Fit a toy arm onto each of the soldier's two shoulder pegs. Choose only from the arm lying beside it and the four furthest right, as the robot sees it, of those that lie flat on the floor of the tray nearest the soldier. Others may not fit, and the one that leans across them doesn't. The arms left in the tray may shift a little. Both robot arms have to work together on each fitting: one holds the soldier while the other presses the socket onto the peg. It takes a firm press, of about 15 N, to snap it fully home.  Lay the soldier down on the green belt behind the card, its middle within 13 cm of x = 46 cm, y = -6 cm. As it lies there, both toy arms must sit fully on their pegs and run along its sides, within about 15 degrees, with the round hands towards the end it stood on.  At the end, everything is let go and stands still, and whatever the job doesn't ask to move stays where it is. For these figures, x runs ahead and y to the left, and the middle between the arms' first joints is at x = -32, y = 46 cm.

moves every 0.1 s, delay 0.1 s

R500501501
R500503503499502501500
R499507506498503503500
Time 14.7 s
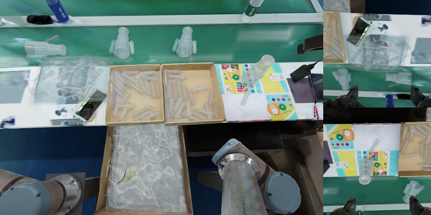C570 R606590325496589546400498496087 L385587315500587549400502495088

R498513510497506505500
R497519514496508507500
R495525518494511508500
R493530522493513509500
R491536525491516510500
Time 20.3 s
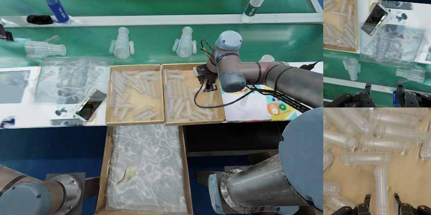C570 R558684344501600499475501597040 L396588328506585552401513490046

R501505500 L505499506
R501505500 L505499505501499499500
R501504500 L504499505
R501504501 L504499505
R501503501 L504500504501499499500
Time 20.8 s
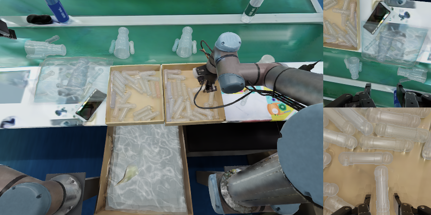C570 R558685344501600499475501597040 L398588330507585553402515489046

R501503501 L504500504
R501503500 L503500504
R501503500 L503501504
R501503500 L503501504500500499500
R501503500 L503501503
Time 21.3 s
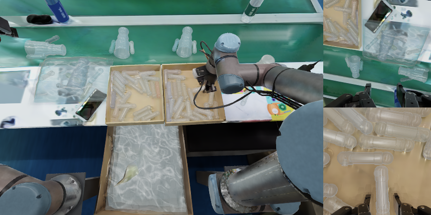C570 R558686344501600499475501597040 L399588331507584554402515488046

R501503500 L503501503
R501503501 L503500503500500499500
R501503501 L503500503
R501503501 L503500504501499499500
R501502500 L503499503
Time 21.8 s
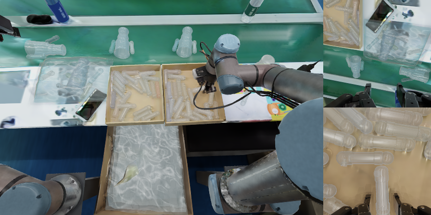C570 R558687344501600499475501597040 L400588332508584553402516488046

L502499502
hold
hold
hold
hold
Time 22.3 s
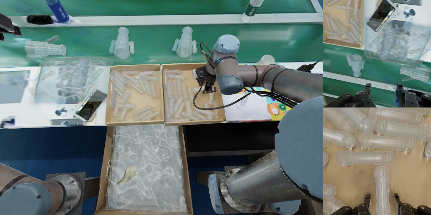C570 R559687344501600499475501597040 L400588332508584554402517488046

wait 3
R500500500500500500460
R500500500500500500460
R500499500500500500460
hold
R500499500500500500474
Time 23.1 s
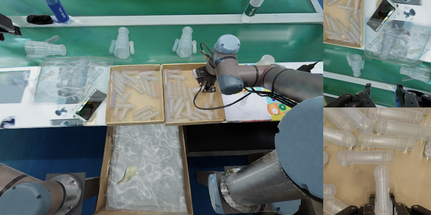C570 R559687344501600499475501597022 L400588332508584554402517488046

R500499500500500500477
R500493500500500500477
R500488501500500500477
R500482501
R500478501
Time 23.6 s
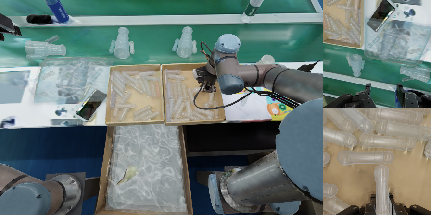C570 R559686343501600499475501597022 L400588332508584554402517488046

R500482501
R500487501
R500492501
R500495501
R500498501
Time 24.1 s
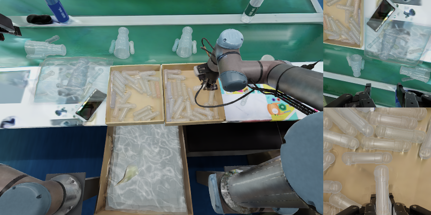C570 R559681344501600499475501597022 L400588332508584554402517488046

hold
hold
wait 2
R500501500500499500490
R499502500499497501490
R498502501497495501490
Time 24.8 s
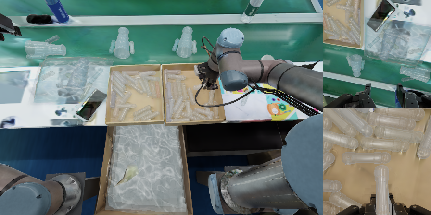C570 R559681344501600499475501597022 L400588332508584554402517488046

R497502501495491502490
R496501503493488504490
R495500503491485505490
R494499504490481507490
R492498504489478508490
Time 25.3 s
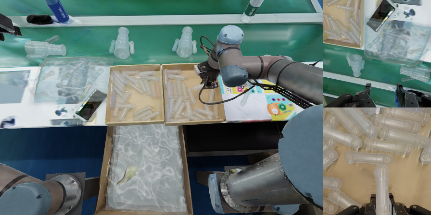C570 R558681345498600493464506593022 L400588332508584554402517488046

R491497505487476510490
R490496505486473512490
R490494505486472515490
R489492505485470517490
R489489505485469520490
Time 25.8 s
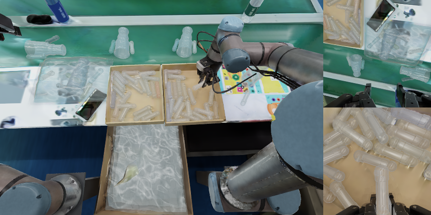C570 R555680346490597477439512578022 L400588332508584554402517488046

R488486506485468522490
R487483506486468525490
R487480506487469527490
R487477506488470529490
R487474507489471531490
